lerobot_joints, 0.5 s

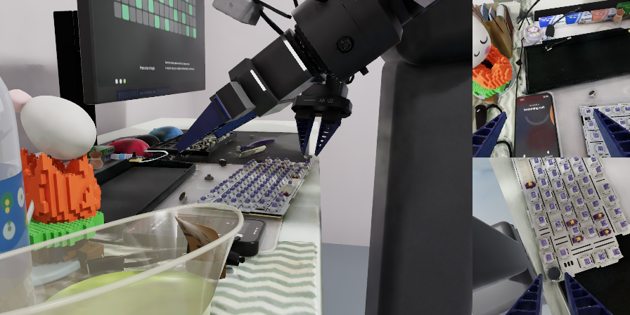R joints 25 -53 29 -137 -36 51 -121, 125 -138 34, 20 51 -84, 93 -37 -1, 26. L joints 49 19 -11 -141 10 27 92, 246 224 113, 81 -12 -57, -15 -99 -1, 103. Camera 124 675 184, 18 -96 -20, -98 -18 0
{"right_j1.pos": 24.6, "right_j2.pos": -53.3, "right_j3.pos": 29.2, "right_j4.pos": -137.3, "right_j5.pos": -36.0, "right_j6.pos": 50.5, "right_j7.pos": -121.0, "right_grip.pos": 25, "left_j1.pos": 49.1, "left_j2.pos": 18.7, "left_j3.pos": -11.4, "left_j4.pos": -141.0, "left_j5.pos": 9.6, "left_j6.pos": 27.1, "left_j7.pos": 91.7, "left_grip.pos": 100}

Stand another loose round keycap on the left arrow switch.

{"right_j1.pos": -1.0, "right_j2.pos": -52.5, "right_j3.pos": 30.2, "right_j4.pos": -132.9, "right_j5.pos": -48.6, "right_j6.pos": 67.1, "right_j7.pos": -123.9, "right_grip.pos": 25, "left_j1.pos": 49.1, "left_j2.pos": 18.7, "left_j3.pos": -11.4, "left_j4.pos": -141.0, "left_j5.pos": 9.6, "left_j6.pos": 27.1, "left_j7.pos": 91.7, "left_grip.pos": 100}
